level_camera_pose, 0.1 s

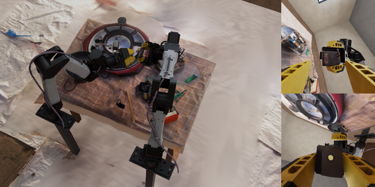R 6 1036 901, -81 44 39, -24 36 -90, 54. L -42 1044 899, 95 -11 29, -1 -94 -33, 79. Camera 1281, 0 84 54, 100 0 0
R502759475419544539476536410054 L490761475595489529499406467079

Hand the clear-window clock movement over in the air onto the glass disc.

R509763481425548545488558419014 L486761485592499538515409461094
